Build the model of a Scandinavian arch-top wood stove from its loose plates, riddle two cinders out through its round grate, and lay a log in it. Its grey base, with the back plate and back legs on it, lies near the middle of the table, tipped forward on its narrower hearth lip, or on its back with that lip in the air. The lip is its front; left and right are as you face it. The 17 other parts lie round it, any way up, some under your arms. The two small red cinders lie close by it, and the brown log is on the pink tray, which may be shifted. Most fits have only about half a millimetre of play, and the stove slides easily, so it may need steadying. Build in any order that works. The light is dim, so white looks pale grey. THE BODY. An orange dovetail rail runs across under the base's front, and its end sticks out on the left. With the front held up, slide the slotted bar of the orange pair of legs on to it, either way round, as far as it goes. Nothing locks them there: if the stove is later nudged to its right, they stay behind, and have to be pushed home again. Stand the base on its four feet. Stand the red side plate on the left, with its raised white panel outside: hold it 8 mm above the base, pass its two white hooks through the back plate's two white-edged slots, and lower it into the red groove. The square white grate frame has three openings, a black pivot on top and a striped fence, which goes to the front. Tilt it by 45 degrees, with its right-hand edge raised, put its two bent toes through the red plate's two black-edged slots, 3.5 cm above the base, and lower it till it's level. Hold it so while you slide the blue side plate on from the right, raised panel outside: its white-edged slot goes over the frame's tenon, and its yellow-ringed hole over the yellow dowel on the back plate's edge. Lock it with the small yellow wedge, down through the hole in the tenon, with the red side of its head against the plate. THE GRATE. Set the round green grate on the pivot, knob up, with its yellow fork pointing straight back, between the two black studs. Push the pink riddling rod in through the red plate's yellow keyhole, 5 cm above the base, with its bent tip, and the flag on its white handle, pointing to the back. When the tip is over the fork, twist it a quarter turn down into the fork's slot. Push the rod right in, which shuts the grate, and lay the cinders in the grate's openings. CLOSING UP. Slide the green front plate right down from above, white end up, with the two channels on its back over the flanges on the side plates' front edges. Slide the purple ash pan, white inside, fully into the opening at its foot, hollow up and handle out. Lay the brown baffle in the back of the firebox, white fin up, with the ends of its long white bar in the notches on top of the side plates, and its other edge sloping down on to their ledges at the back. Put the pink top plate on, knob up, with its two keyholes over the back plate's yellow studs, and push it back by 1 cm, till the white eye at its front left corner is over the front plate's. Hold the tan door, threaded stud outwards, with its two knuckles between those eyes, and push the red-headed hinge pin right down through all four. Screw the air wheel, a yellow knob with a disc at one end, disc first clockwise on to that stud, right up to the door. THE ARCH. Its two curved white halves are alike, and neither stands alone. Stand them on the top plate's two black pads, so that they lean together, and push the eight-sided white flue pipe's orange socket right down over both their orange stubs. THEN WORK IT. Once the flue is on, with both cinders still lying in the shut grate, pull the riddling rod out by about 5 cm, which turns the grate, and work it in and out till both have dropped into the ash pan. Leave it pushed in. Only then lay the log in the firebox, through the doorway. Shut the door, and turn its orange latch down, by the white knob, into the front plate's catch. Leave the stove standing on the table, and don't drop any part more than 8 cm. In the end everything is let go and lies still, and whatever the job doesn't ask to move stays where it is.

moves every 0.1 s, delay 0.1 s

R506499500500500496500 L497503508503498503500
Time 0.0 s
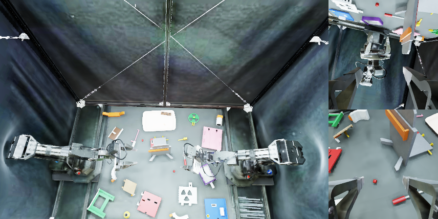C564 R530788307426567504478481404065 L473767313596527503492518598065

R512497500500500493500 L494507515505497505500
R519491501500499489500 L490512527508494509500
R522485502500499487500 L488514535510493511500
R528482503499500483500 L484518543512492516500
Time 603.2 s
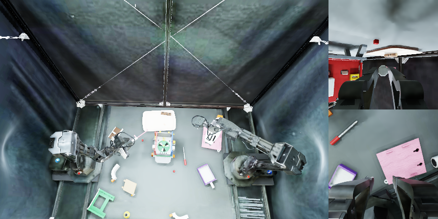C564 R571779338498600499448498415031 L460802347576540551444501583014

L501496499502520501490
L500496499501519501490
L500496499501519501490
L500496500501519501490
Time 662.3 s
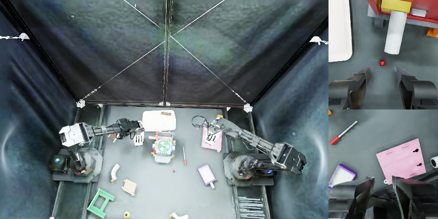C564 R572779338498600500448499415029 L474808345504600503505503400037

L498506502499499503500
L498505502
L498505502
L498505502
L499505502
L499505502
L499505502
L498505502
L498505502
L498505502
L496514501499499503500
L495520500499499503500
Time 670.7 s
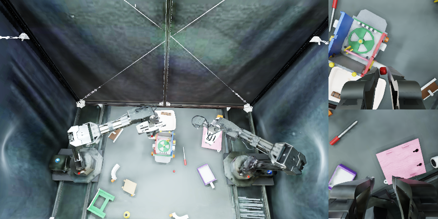C564 R571779338498600500448499415029 L489767336500599486404497473011

L513499489498526498490
L513499489498526498490
L513499489498527498490
L512500489498527498490
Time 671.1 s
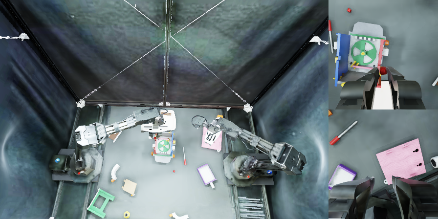C564 R571779338498600500448499415029 L492768335497599484400498501011

L511500489498527498490
L510500490498527498490
L510500490498527498490
L510500491498527498490
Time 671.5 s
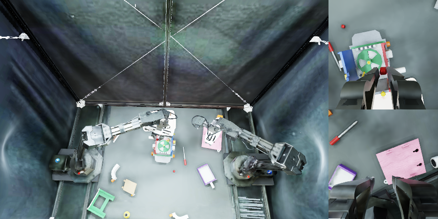C564 R571779338498600500448499415029 L495769333493598483407500538011

L513504489499520498490
L515507488500514498490
L514514488500508498490
L512519489500504499490
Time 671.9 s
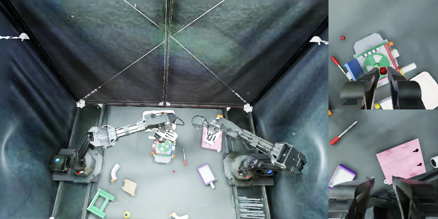C564 R571779338498600500448499415029 L499773331490598482416502554011

L508519492
L503518494
L501511495
L500504495
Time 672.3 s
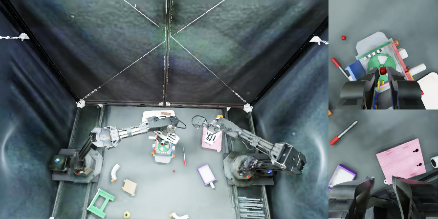C564 R571779338498600500448499415029 L501779331491598483416502554011

L500501495
L500500495
L499500495
L499500495
L500499495
L500498495
L500499495
L500498495
L500498495
L500498495
L500499496
L500499497
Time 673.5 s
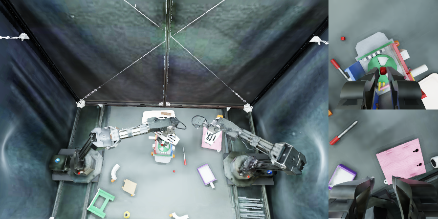C564 R571779338498600500448499415029 L501780330491598483417502555011

L500498499
L499498500
L500498500
L500497500
L500497501
L500497501
L500497500
L500497500
L500497501
L500497500
L500497500
L500497501
L500497501
L500497500
L500508500
L500516500
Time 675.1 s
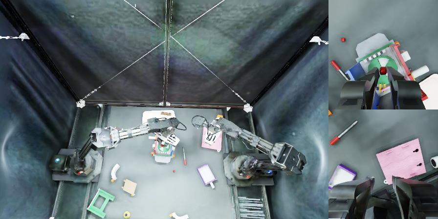C564 R571779338498600500448499415029 L501781329491598483417502556011

L500519500
L500512500
L499511500
L500511500
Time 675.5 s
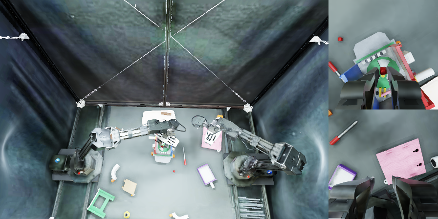C564 R571779338498600500448499415029 L501787329491598483417502556011

L500510500
L500509500
L500510500
L499511500
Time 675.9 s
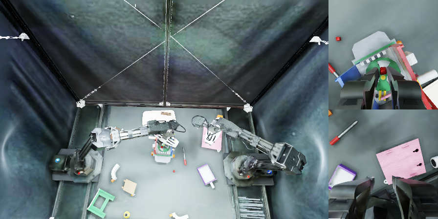C564 R571779338498600500448499415029 L501790329492598483417503555011

L500511500
L499509500
L499506500
L500504500
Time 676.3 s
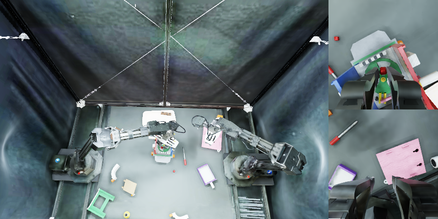C564 R571779338498600500448499415029 L501792329492598483417503555011

L500503500
L499503500
L499502500
L499502500
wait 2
L500505500
L500508500
L500509500
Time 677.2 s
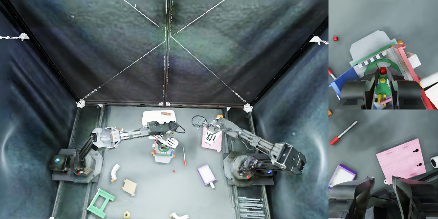C564 R571779338498600500448499415029 L501793329491598483417502555011

L500510500
L500509500
L500510500
L500507500
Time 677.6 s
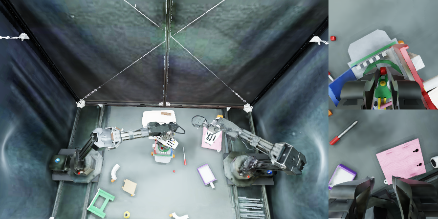C564 R571779338498600500448499415029 L501796329491598483417502555011

L500504500
hold
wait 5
L500500500500501500514
L500500500500501500513
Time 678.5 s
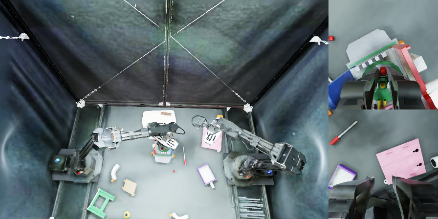C564 R571779338498600500448499415029 L501797329491598483417502556012

L500500500500500500510
hold
hold
hold
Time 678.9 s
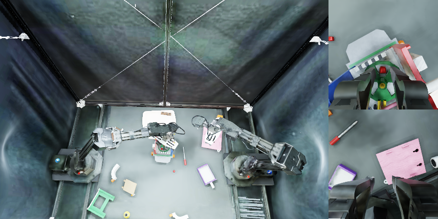C564 R571779338498600500448499415029 L501797329491598483417502556022

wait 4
L501494501
L501488502
L503479503
L505471505
L505464506
L505459509
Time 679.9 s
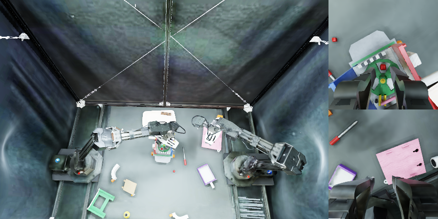C564 R571779338498600500448499415029 L501790330490598483418502557022

L505451509
L504446508
R493504494500500500509 L487452510501501498509
R485507489500500500509 L469459512501503498509
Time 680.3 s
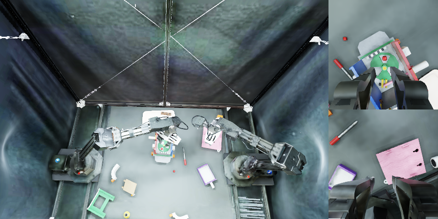C564 R571779338498600500447499415030 L502776330490598483419501558024

R475512480500500500505 L452470514503507495505
R468516473 L441481516504511495500
R459520466500500500500 L432490517504513494500
R455522462 L425495517504514495500
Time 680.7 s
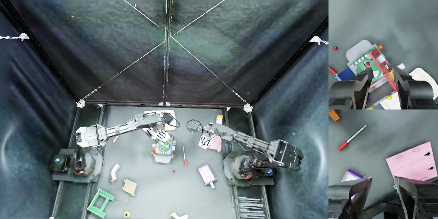C564 R561784330499600499445499417037 L483768335492599487428503569030

R450522461500500501500 L421497517505514495500
R449522461 L420499517505514495500
R449522461500500501500 L425503515504514495500
R448521460500500502500 L429507515504514496500
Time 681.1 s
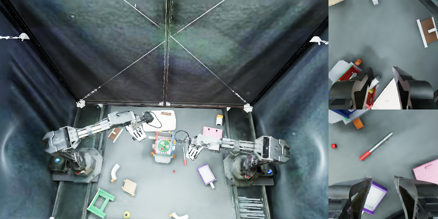C564 R544793317499600499443499418037 L456767340497600494444503583030

R450521460500501502500 L444513512503511497493
R451520461 L457518509502507498493
R461516468 L474525506501503500495
R470513475500500501500 L484528505
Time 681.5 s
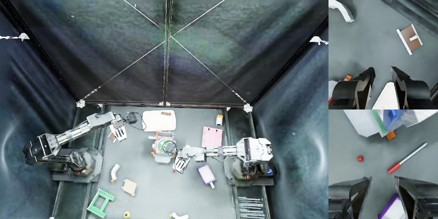C564 R529801304499600499442499418037 L439772343501600498453502588024

R476513481 L492526503
R476515482 L496523503
R483514486 L498515503
R489512490 L499508503
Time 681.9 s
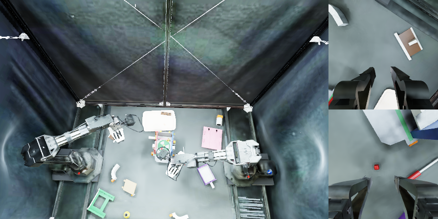C564 R523807300500600499441499419037 L438778343501600499454502589023

R493505495 L498505502
R495500497 L498505502
R496496497 L499504503
R496495497 L498504503
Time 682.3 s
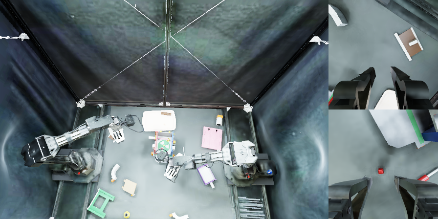C564 R521810299500600499441499419037 L438779343501600499454502589023

R497495497 L499504503
R497495497 L499504502
R497495497 L499504502
R497495497 L499504503
R497495497 L499504502
R496495497 L499504502
R497495497 L499504502
R497495497 L499504502
R497495497 L499503502
R497495497 L499503502
R497495497 L500503502
R497496497 L500502501
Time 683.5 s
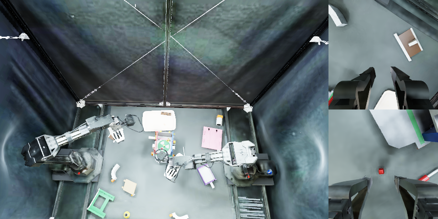C564 R521810298499600499441499419037 L437779344500600498453502588023

R498496498 L499502502
R498497499
R498497500
R498496500
R499497500 L500502501
R499497500
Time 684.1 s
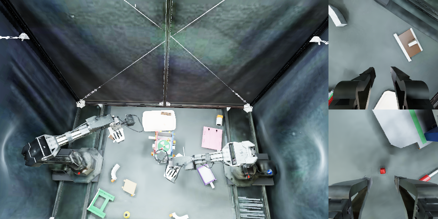C564 R521810298499600499442499419037 L437780344500600498453502588023

R499497500
R499497500
R499497500
R499497500
R499497500
R499497500
R501506500
R503513500
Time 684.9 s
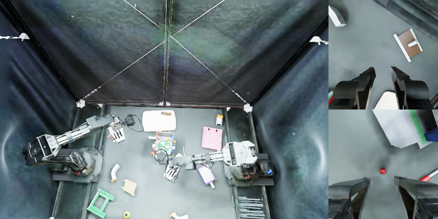C564 R520810298498600499442499419037 L437780344500600498453502588023

R506516500500500499500
R507518500
R508519500500500497500
R506516500
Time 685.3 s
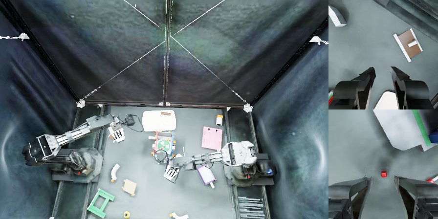C564 R520813298497600499442497419037 L437780344500600498453502588023

R506515500
R507515500500500497500
R508516500500500497500
R507513500
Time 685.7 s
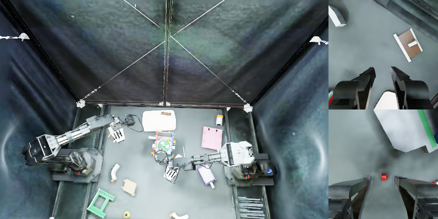C564 R520815298497600499442498419037 L437780344500600498453502588023

R508511500500500497500
R507508501
R504506501
R502505500500500499500
R502504500
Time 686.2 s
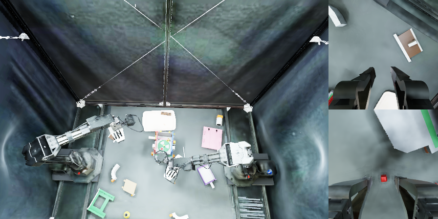C564 R520817298497600499442498419037 L437780344500600498453502588023

R502504500
R502504500
R502504500
R503504500
R503504500
R503504500
R503504500
R503504500
R503504500
R503504500
R503504500
R503504500
R503504500
R503504500
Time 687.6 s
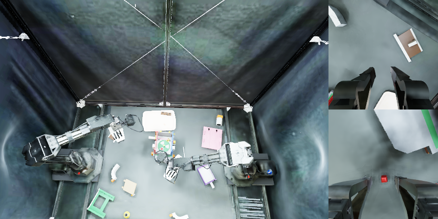C564 R520817298497600499442498419037 L437780344500600498453502588023

R503502500
R502501500
R502501500
R502501500
R502501500
R502501500
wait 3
R500501500500500499463
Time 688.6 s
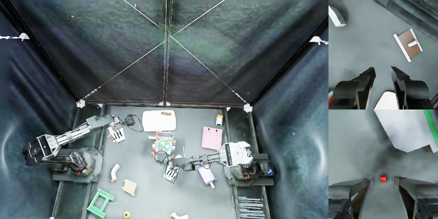C564 R520818298497600499442498419037 L437780344500600498453502588023

R499500500500500500463
R500500501501500500477
R498499501501500501491
R499499500500499500491
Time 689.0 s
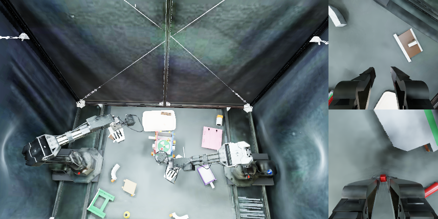C564 R521818298498600500441499419010 L437780344500600498453502588023

R499499500500499500491
hold
R498499501
R498499500
R498499500
R498499500
hold
R498499500
R498499500
R498499500
R498499501
R498499500
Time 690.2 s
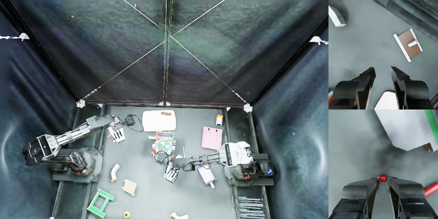C564 R521818298499600500442499419010 L437780344500600498453502588023

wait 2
R498492500
R498485501
R498470500
R497455501
R496436500
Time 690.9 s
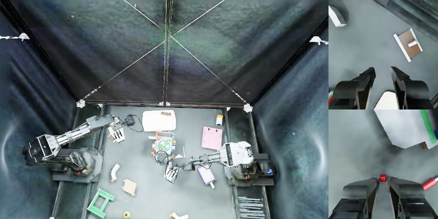C564 R521812298501600500442500419010 L437780344500600498453502588023

R497424500500501503491
R497417501500501503491
R498416502
R496426510500499502491
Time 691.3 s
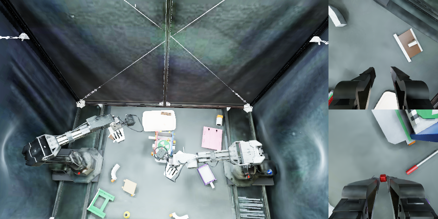C564 R520790298500600500442500419010 L437780344500600498453502588023

R494435519
R491451531500491502491
R490463539500483502491
R487478547500479502491
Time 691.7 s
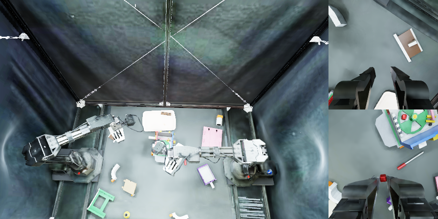C564 R518771303499600499451499413010 L437780344500600498453502588023

R485490553500478501491
R485498552500478501491
R486503549500478501491
R488509540501484500491
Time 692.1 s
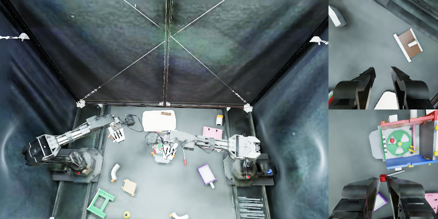C564 R514768318499600498480498402010 L437780344500600498453502588023

R490513534501490501491
R493517524500495501491
R495521517
R498520511
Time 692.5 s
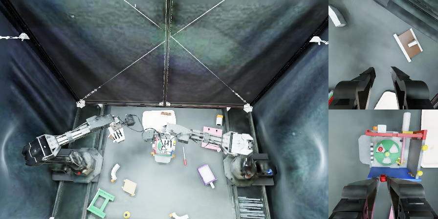C564 R511774329498600498494498400010 L437780344500600498453502588023

R500519506
R501511504
R502505504
R502502504
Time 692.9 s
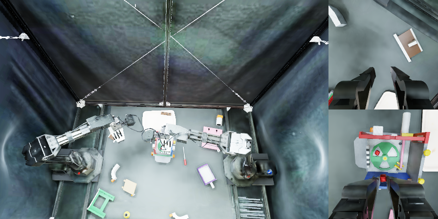C564 R510779329498600498494498400010 L437780344500600498453502588023

R502501503
R502501503
R502500503
R502500502
R502500503
R501500503
R501499502
R501500502
R501500502
R501499502
R501500502
R501500502
R501498502
R501500502
R501510502
R501518502
R501522502
